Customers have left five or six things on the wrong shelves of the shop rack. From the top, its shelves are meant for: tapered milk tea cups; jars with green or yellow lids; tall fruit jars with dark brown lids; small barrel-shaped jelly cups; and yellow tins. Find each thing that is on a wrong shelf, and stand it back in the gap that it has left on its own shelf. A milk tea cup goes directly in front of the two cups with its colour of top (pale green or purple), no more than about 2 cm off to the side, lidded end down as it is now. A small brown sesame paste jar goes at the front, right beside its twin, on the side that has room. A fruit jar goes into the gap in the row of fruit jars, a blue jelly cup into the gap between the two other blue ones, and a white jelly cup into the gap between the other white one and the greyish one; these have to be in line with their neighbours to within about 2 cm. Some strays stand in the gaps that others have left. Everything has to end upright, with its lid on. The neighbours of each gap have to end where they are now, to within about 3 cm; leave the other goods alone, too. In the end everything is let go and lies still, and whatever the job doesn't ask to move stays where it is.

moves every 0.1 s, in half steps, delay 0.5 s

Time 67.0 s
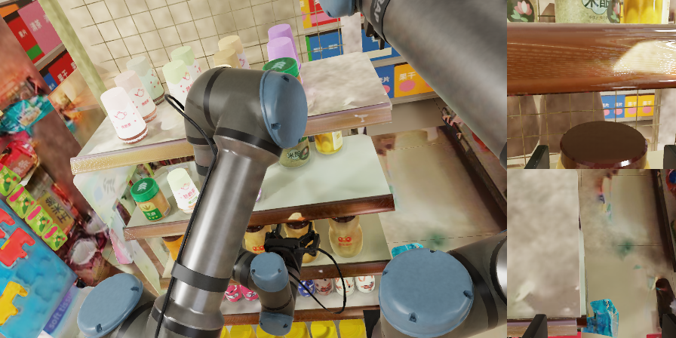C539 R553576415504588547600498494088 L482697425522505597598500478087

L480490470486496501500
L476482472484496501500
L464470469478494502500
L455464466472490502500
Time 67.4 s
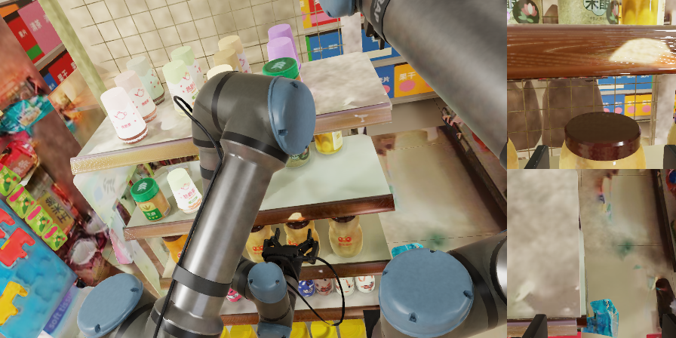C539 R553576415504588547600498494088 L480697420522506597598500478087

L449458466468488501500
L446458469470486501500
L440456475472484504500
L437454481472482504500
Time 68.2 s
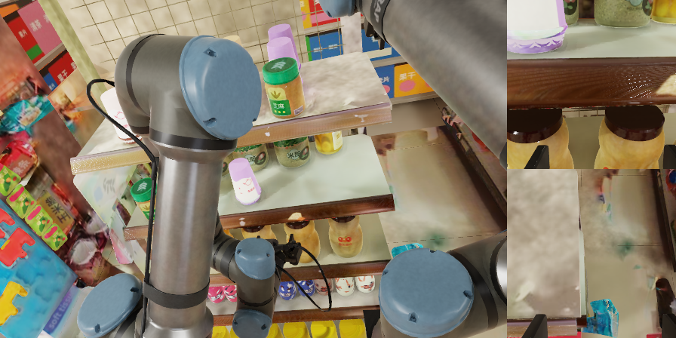C539 R553576415504588547600498494088 L467688409512533594599497488087

L397422529500468500500
L402424540506470501500
L405424552512472503500
L409422555514474505500
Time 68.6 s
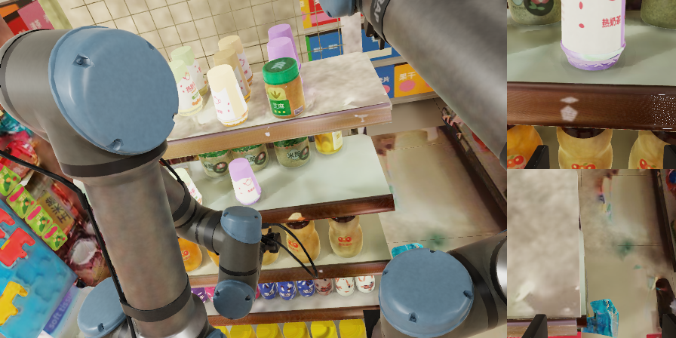C539 R553576415504588547600498494088 L453678406498547588600499503087

L417426553516478505500
L424432548514480505500
L439446539512484505500
L449454532510486505500
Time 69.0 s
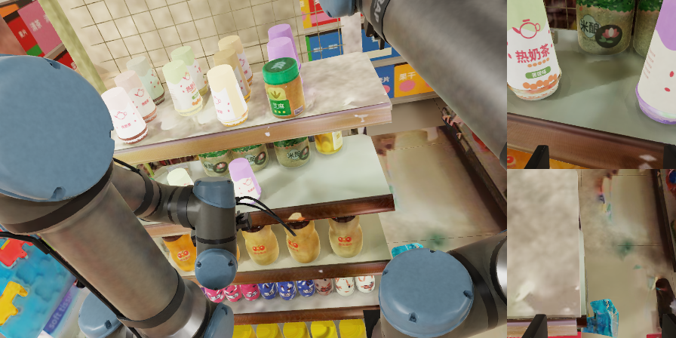C539 R553576415504588547600498494088 L434664412481547586598500522087

L468472519508492503500
L479480512504494500500
L494494505
L498498502
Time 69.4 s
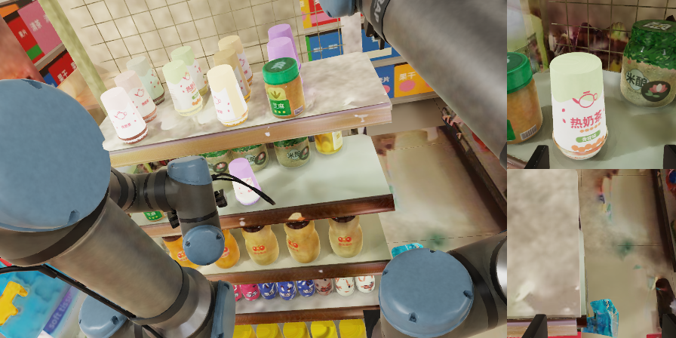C539 R553576415504588547600498494088 L420652421467538586593500536087

hold
hold
hold
L495508510504498502500
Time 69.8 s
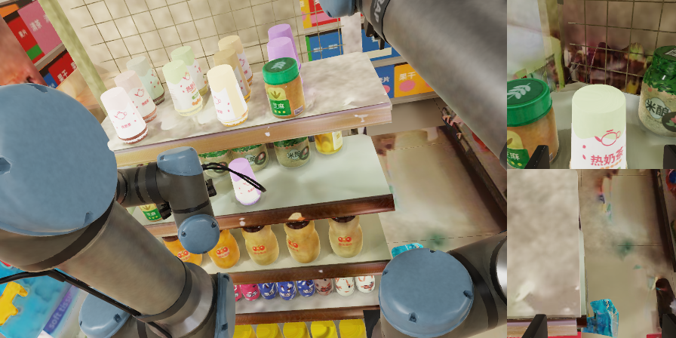C539 R553576415504588547600498494088 L414646424462534586591500541087

L492514519508496505500
L488518525511494507500
L490518523510494505500
L488516523510494505500
L486516525508494505500
L484514527508494505500
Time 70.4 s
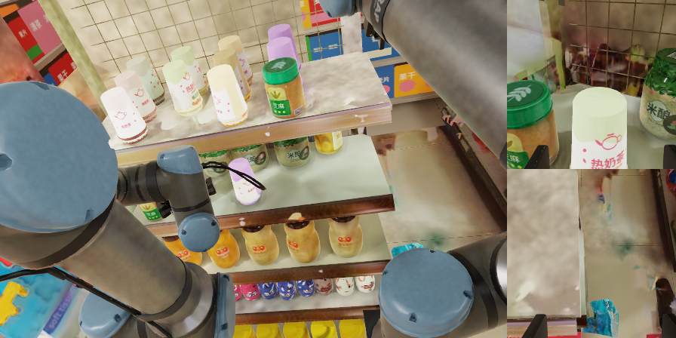C539 R553576415504588547600498494088 L413646425461533586591500542087

L484516525508494505500
L491510517506496502500
L491506515504496502500
L491506515502496502500
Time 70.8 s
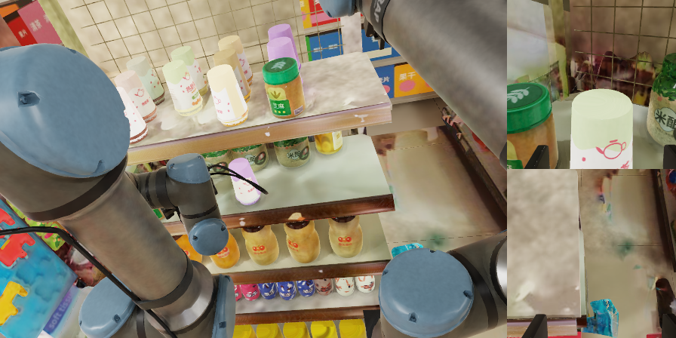C539 R553576415504588547600498494088 L411649430457526586589500545087

L488506521504494502500
L488506519502494502500
L491504515
L493504515502496500500
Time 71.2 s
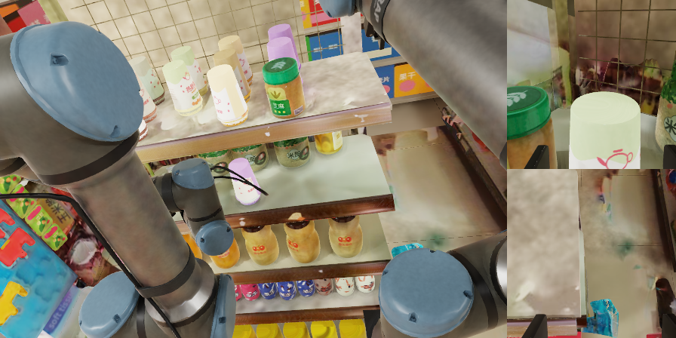C539 R553576415504588547600498494088 L409652434453521586588500548087

L493504511
L493504511
L493502509502498502500
L495502512
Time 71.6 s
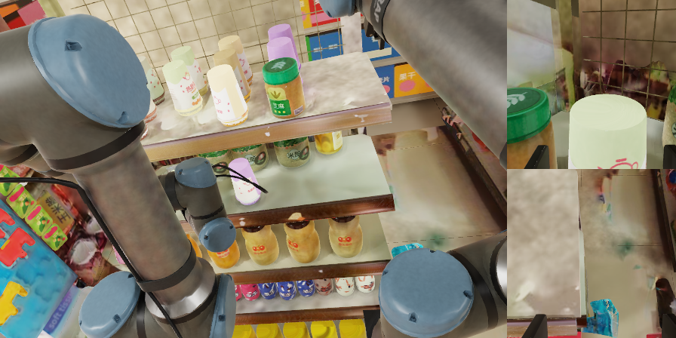C539 R553576415504588547600498494088 L407652437450519585586500551087

L495502512
L498502506
L498502504
L498500502
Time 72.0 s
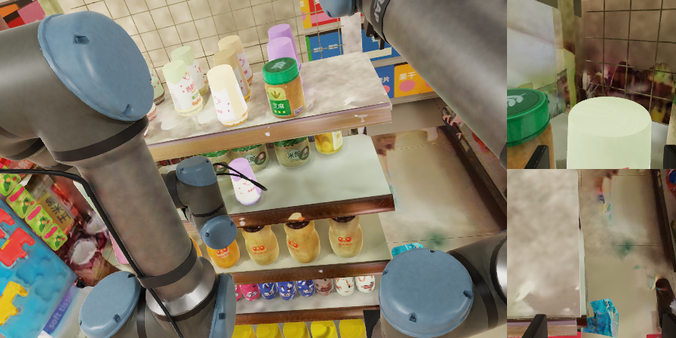C539 R553576415504588547600498494088 L406653439449518584585500552087

L498500502500498500460
L500500502500498500460
L502500502500498500460
L500502500500500500460
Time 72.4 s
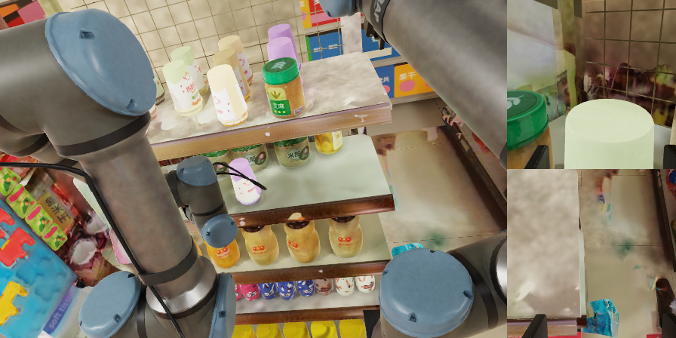C539 R553576415504588547600498494088 L405653440448517584585500553087

L500502500500500500460
L500502500500500500460
L500502500500500500460
hold
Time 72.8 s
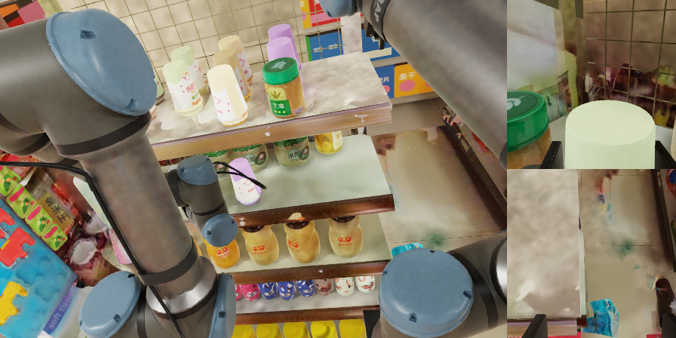C539 R553576415504588547600498494088 L405653441447517583585500553063

hold
hold
hold
L502496500
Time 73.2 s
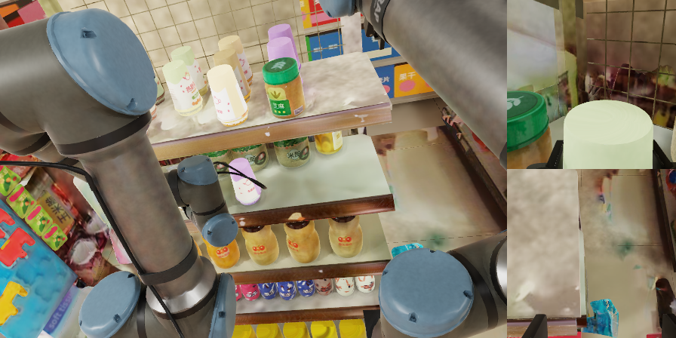C539 R553576415504588547600498494088 L405653441447517583585500553063

L502490500
L500482500
L500476500
L500482502
L500490502
L500496502
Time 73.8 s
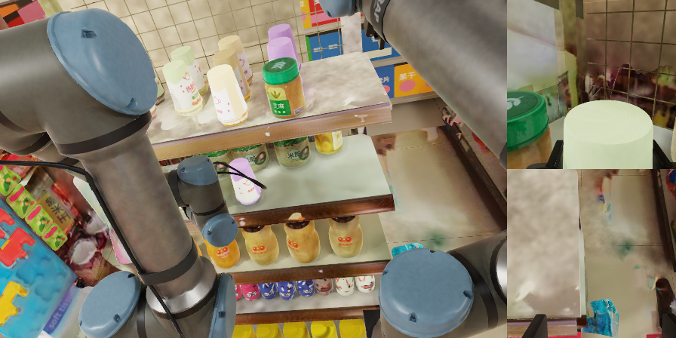C539 R553576415504588547600498494088 L405653441447517583585500553063

hold
hold
hold
hold
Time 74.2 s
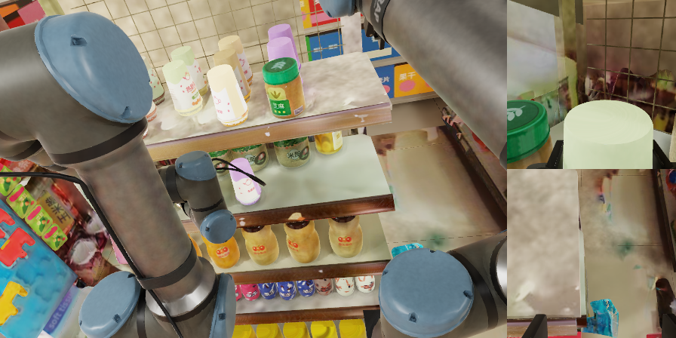C539 R553576415504588547600498494088 L405650441447517583585500553063

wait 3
L509500493500504500490
L515502483500508500490
L524496478500512500490
L522490478500510500490
L515488485500508500490
L519486484500508502490
L524482482500510502490
L528482476500510500490
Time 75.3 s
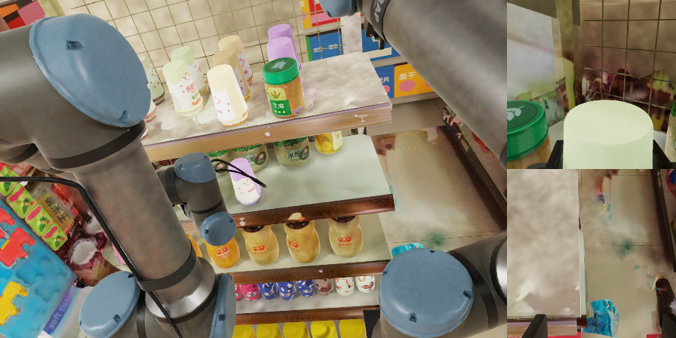C539 R553576415504588547600498494088 L407650438451517585587500550063

L526486478500510500490
L526496480500508500490
L528498480500508500490
L528504478498508500490
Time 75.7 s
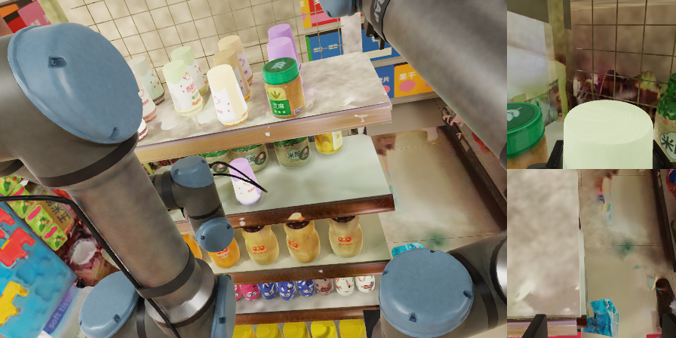C539 R553576415504588547600498494088 L410647436454517587589500546063

L528502478498508500490
L526502478498508500490
L528502478498508500490
L526502478498506500490
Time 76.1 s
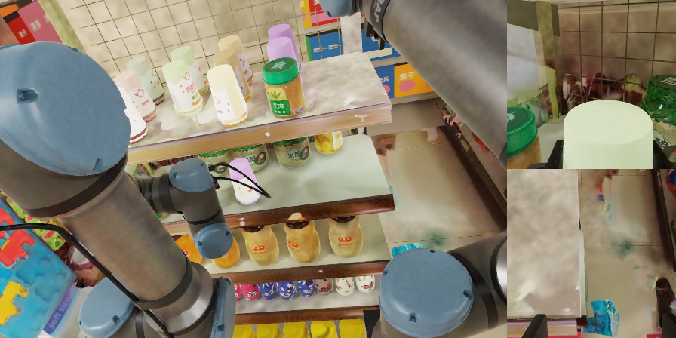C539 R553576415504588547600498494088 L415645432460516590591500541063

L528502478498506500490
L526498478500508498490
L526494480500508498490
L526486478500510500490
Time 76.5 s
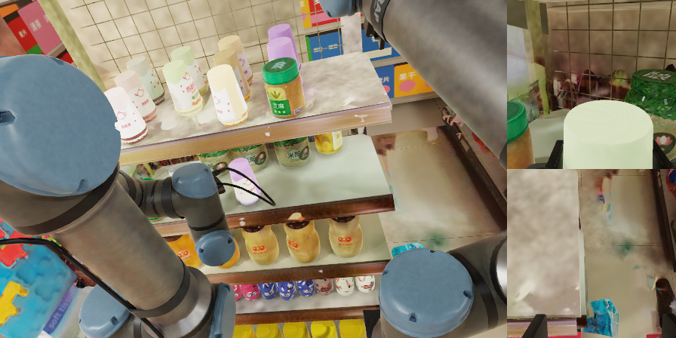C539 R553576415504588547600498494088 L420645429464517592593500537063

L528480476500510500490
L541460463500516500490
L554452452500520500490
L569434438502526502490
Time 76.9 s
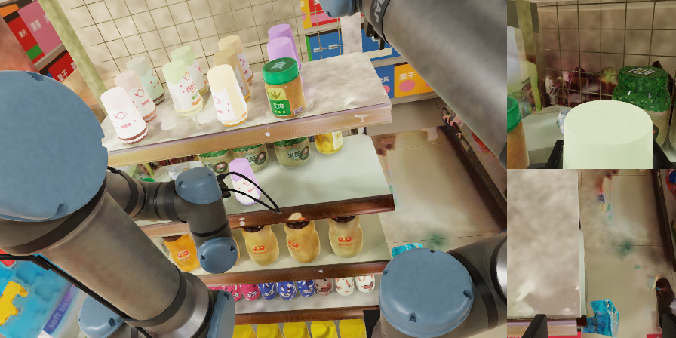C539 R553576415504588547600498494088 L424645425468518593595500532063

L574428434502528502490
L580418434500532500490
L579416440500532500490
L572402458500528500490
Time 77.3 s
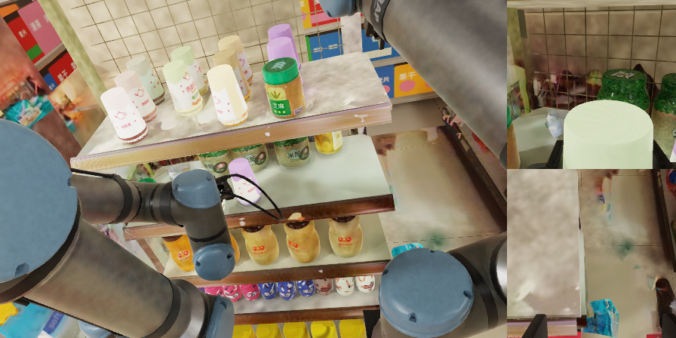C539 R553576415504588547600498494088 L431640420475518595597500525063

L563392471500522500490
L541378485500514500490
L527376486498510500490
L500372496498500500490
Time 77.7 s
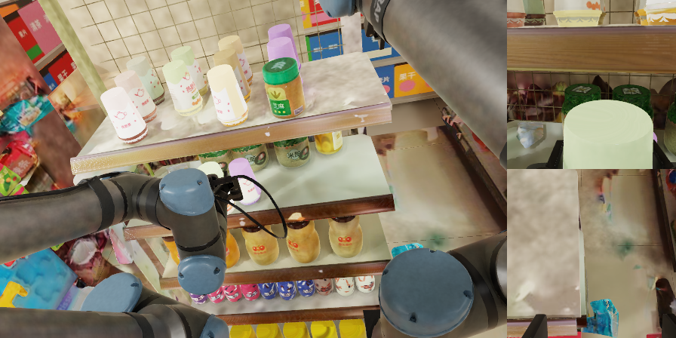C539 R553576415504588547600498494088 L446625407495518598600500505063

L486372503498496500490
L462388519500486500490
L449402528500482500490
L451430538500480500490
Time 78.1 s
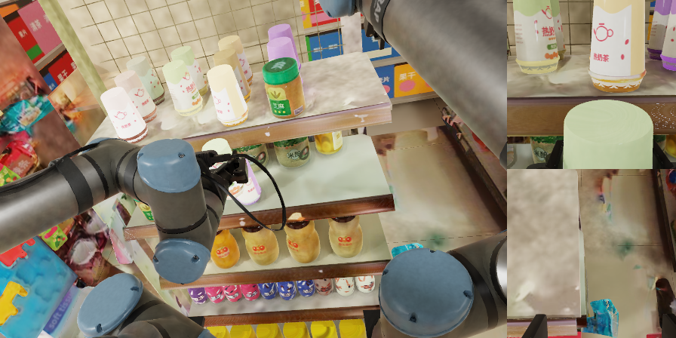C539 R553576415504588547600498494088 L454607403506518598600500494063

L456446540502484500490
L471470538502488500490
L475478530502492500490
L489490517
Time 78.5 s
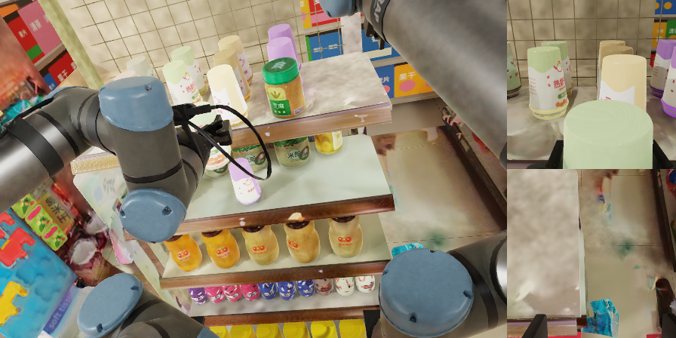C539 R553576415504588547600498494088 L449583405500518598600500500063

L487494517500496500490
L486496521500494500490
L480500528500492500490
L480504528
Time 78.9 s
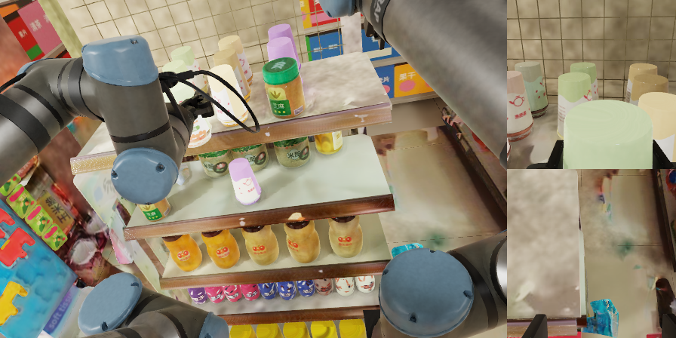C539 R553576415504588547600498494088 L443575411491517598600500509063

L480506528500494500490
L480508526
L482508527498494500490
L482508527
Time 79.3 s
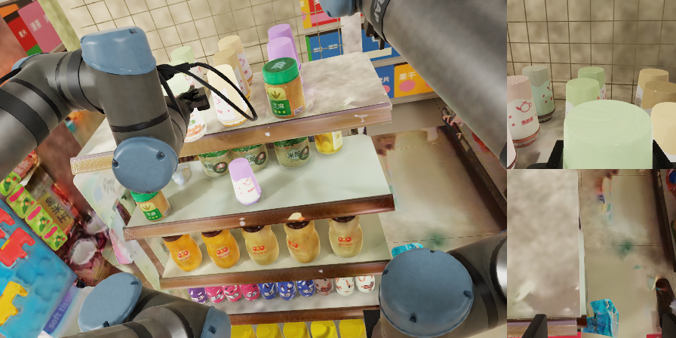C539 R553576415504588547600498494088 L440574415488517598599500512063

L484510529498496500490
L482512529500496500490
L482514529
L482514527500496502490
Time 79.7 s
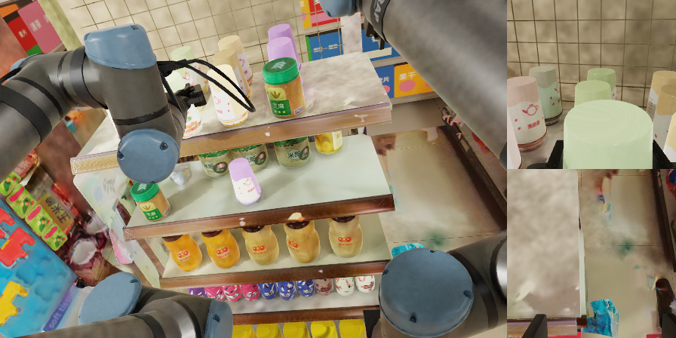C539 R553576415504588547600498494088 L436575419485517597599500515063

L484512529
L486514527500496500490
L488514525
L490514523
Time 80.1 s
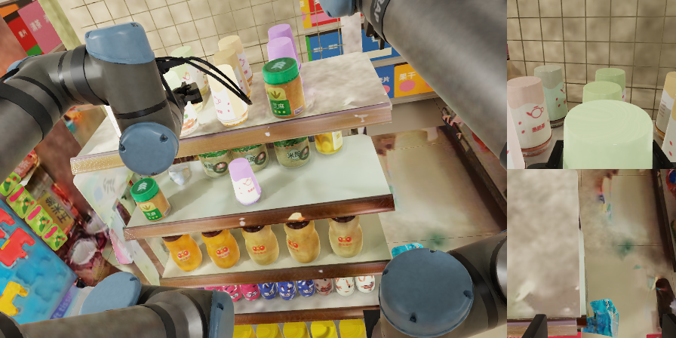C539 R553576415504588547600498494088 L433576424483517597598499518063

L490512521498498500490
L492510519
L495510518
L495506516
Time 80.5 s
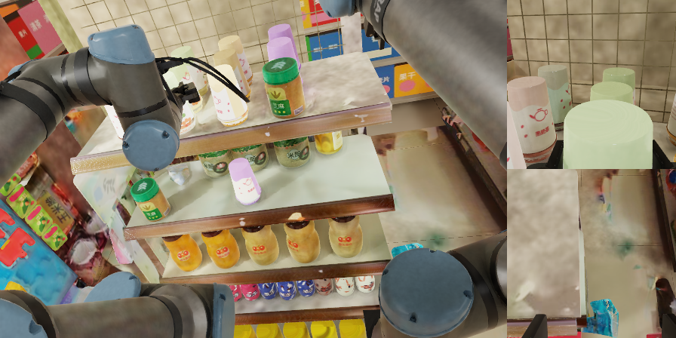C539 R553576415504588547600498494088 L430578428481517597598500520063

L495508516
L495508514
L497508514
L497506508
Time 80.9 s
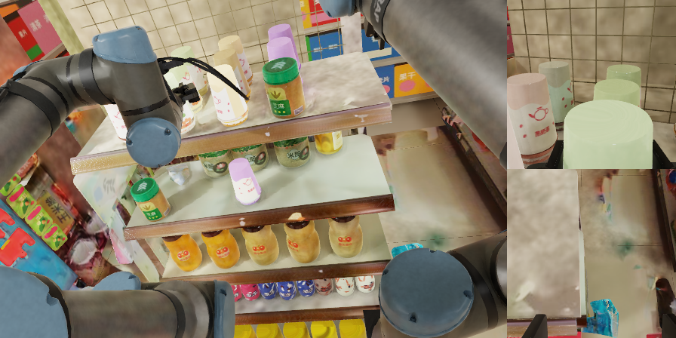C539 R553576415504588547600498494088 L429580432479518596598500521063

L499506508
L497506508
L499508510
L497508508
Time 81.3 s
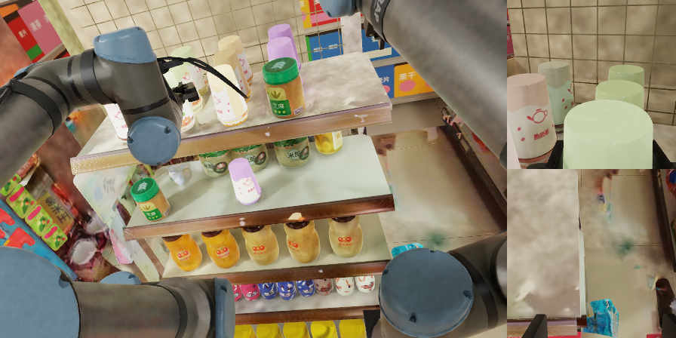C539 R553576415504588547600498494088 L428581434479518596598500521063

L499506506
L500506504
L500506504
L500508504
